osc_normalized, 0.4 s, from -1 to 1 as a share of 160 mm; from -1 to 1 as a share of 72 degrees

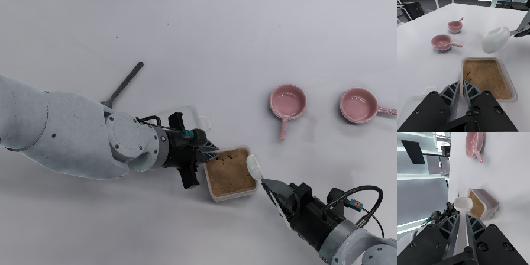R 328 -165 116, 58 70 -41, -35 -24 -91, 9. L 397 -67 48, 24 -67 -70, -94 -33 0, 7. Camera 127 -64 978, 32 3 -95, 10 -99 0

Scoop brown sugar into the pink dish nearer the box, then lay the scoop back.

[-0.014, 0.304, -0.038, 0.122, 0.197, -0.095, 1.00, 0.000, 0.003, 0.001, 0.000, 0.000, 0.000, 1.00]
